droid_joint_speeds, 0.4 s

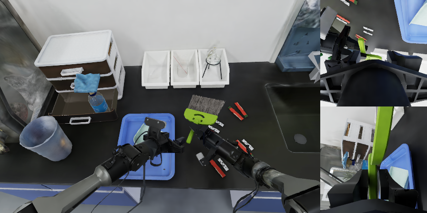R joints 21 98 -38 -33 -49 -86, 375 -55 176, 69 70 -17, 7 -30 -95, 16. L joints -40 83 -56 -6 15 -18, 317 24 202, 60 -52 -61, 42 85 -32, 56. Camera -8 -4 852, 58 11 -81, 7 -99 -9

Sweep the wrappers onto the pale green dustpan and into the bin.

[-0.16, -0.21, 0.27, -0.01, -0.12, 0.69, 0.88, 0.14, -0.16, 0.40, 0.22, -0.42, -0.01, 0.34]
